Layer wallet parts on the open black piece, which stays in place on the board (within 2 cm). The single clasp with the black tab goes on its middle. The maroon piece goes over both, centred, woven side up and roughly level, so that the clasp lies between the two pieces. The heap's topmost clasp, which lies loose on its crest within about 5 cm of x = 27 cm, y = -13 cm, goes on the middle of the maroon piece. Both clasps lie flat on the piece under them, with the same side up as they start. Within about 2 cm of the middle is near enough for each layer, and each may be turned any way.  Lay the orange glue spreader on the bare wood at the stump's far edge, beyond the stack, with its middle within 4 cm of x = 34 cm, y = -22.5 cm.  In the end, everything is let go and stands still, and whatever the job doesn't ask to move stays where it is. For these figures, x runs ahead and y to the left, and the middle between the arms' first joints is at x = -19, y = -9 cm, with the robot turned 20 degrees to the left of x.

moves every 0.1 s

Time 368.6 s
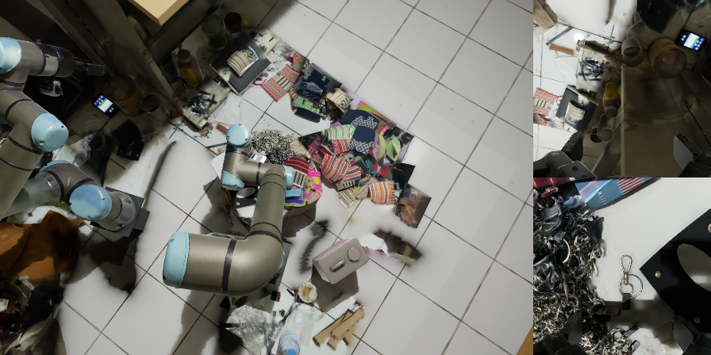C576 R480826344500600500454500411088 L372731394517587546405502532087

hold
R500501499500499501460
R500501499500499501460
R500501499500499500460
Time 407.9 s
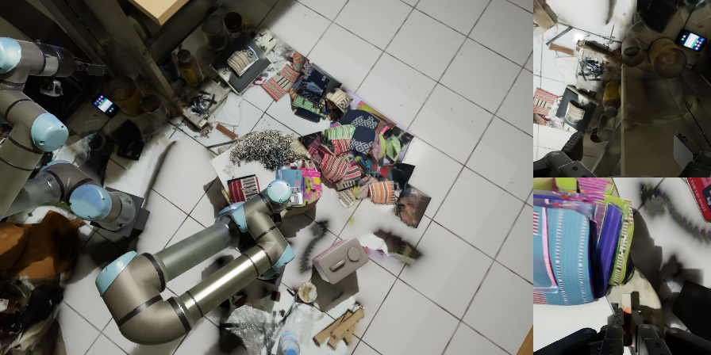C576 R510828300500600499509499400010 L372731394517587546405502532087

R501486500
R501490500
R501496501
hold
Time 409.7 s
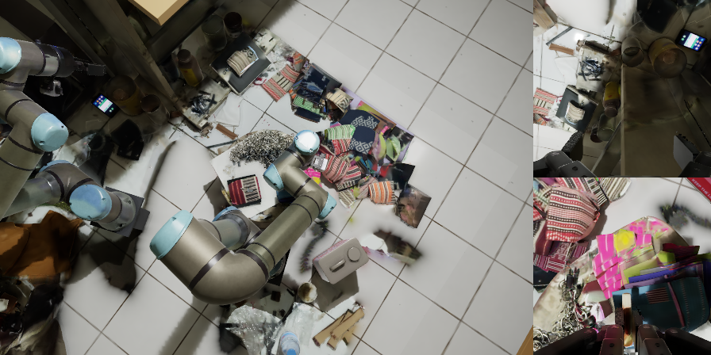C576 R531816337500600499467499405010 L372731394517587546405502532087

R519524566500516500490
R514528560500514500490
R509528551500512500490
R505524538500510500490
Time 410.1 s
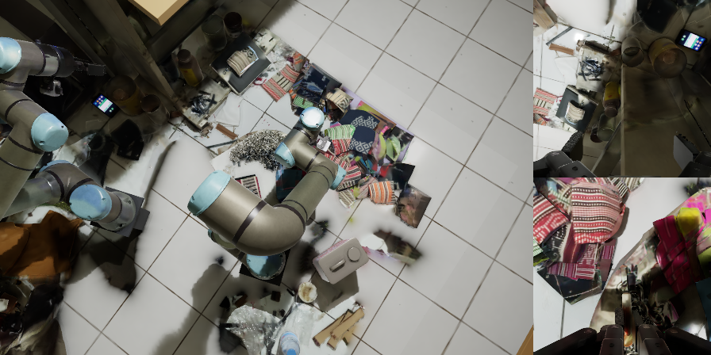C576 R536826358500600499451499413011 L372731394517587546405502532087

R502515523500506500490
R501507510
R501501503
hold
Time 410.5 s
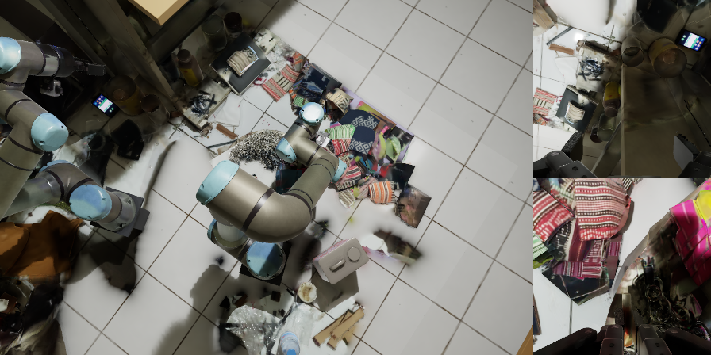C576 R537829362499600499448499415011 L372731394517587546405502532087

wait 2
R500502500
R500505500
R500506500
R499506499
R499506499
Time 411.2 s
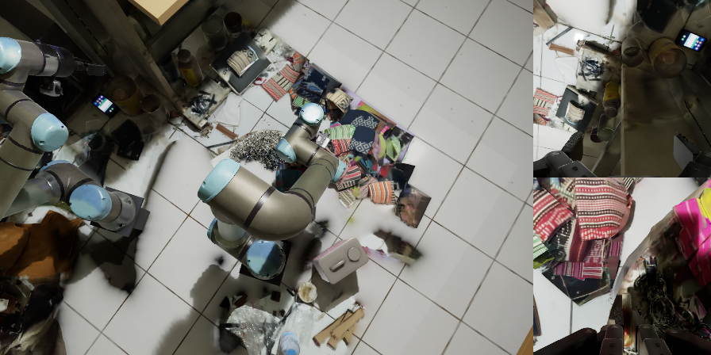C576 R537830363500600500448500415011 L372731394517587546405502532087

R499506499
R500505499
R500504499
R500504499
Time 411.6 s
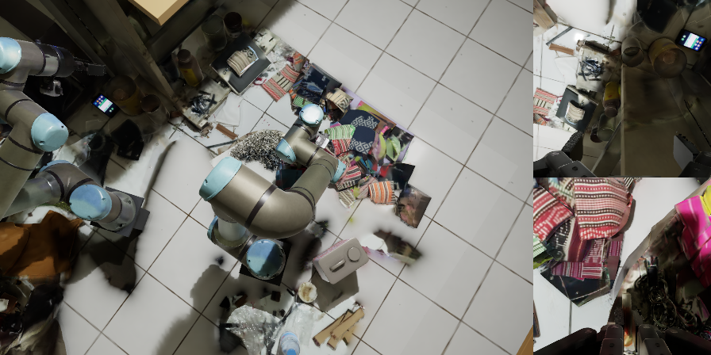C576 R537832363500600500448500415011 L372731394517587546405502532087

R500504499
R500503499
R499503499
R499504499
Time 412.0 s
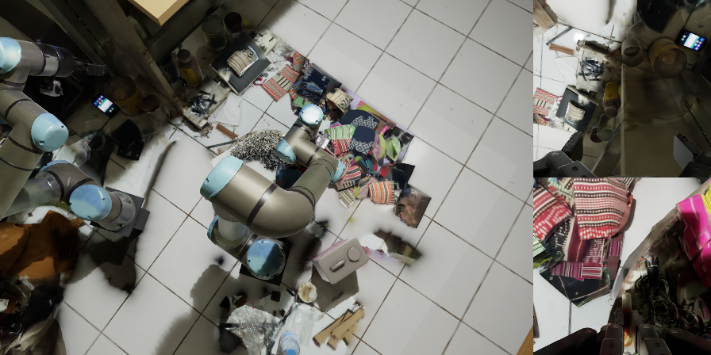C576 R537833363500600500448500415011 L372731394517587546405502532087

R500504499
R500504499
R500504499
R500504499
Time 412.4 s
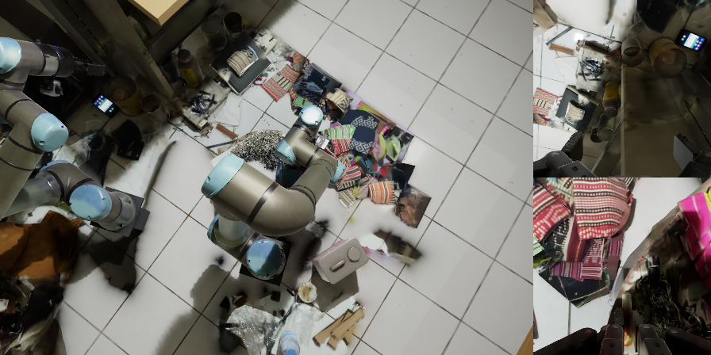C576 R537834363500600500448500415011 L372731394517587546405502532087

R500504499
R499503499
R499503499
R500502499
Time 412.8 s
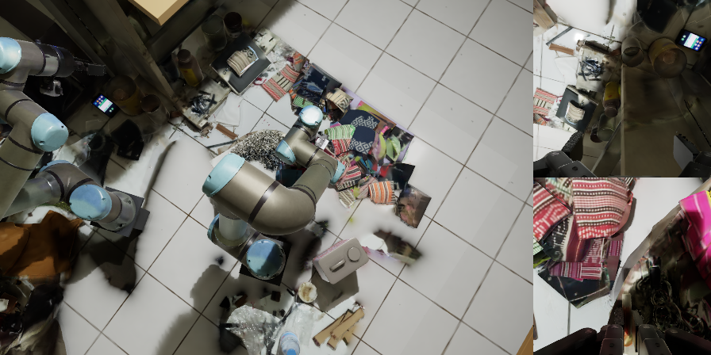C576 R537835363500600500448500415011 L372731394517587546405502532087

hold
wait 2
R500500499500500500514
R500500500500500500510
R500494500500500500510
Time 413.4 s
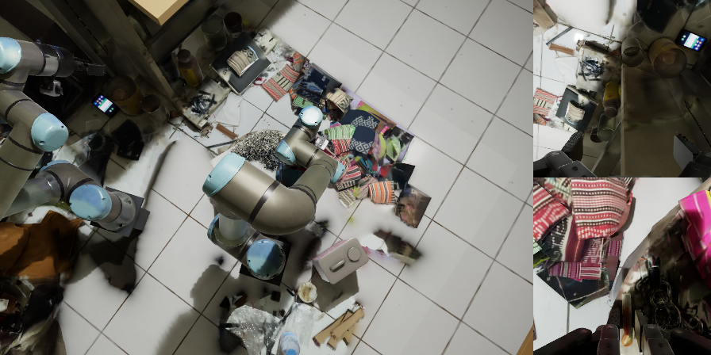C576 R536835362499600499448499415020 L372731394517587546405502532087

R500489500
R500485501
R501485501
R501484501
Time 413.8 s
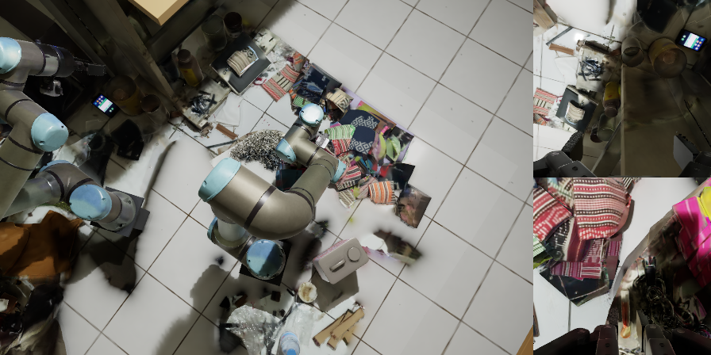C576 R536830362499600499448499415020 L372731394517587546405502532087

R500484501
R500484501
R500485501
R500490501
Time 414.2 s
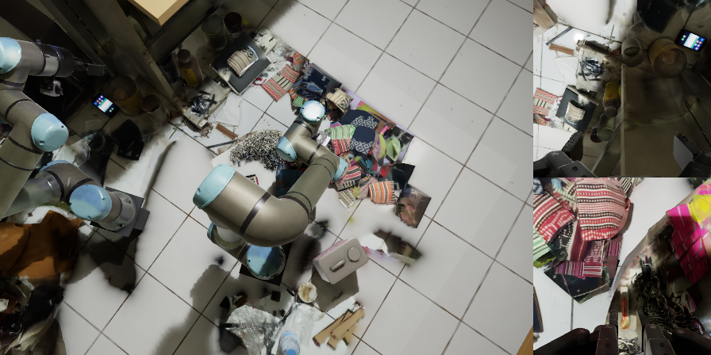C576 R536825362499600499448499415020 L372731394517587546405502532087

R500495501
hold
hold
hold
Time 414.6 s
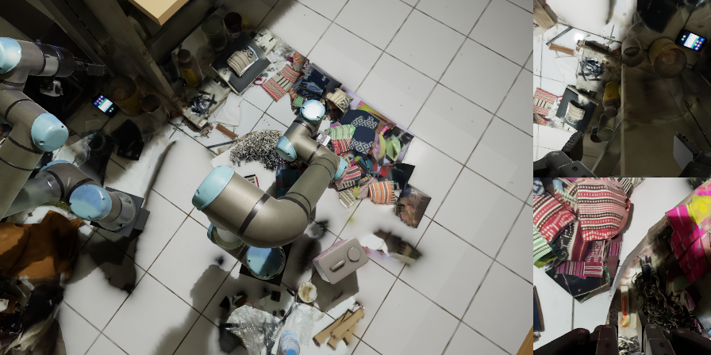C576 R536825362499600499448499415020 L372731394517587546405502532087

hold
hold
hold
hold
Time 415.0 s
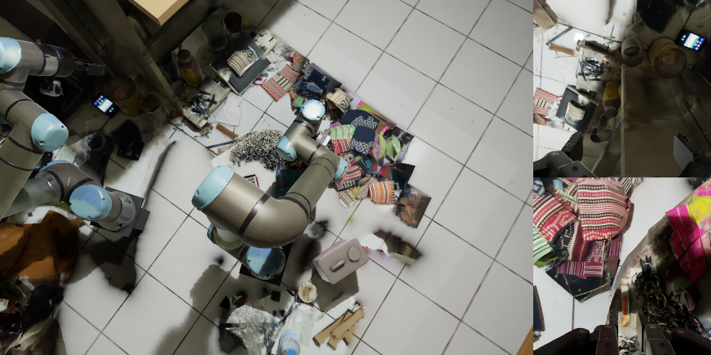C576 R536824363500600500448499415020 L372731394517587546405502532087

hold
hold
hold
hold
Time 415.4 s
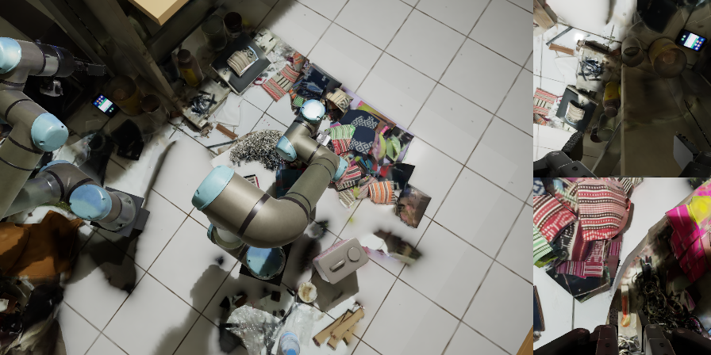C576 R536824363500600500448499415020 L372731394517587546405502532087

done
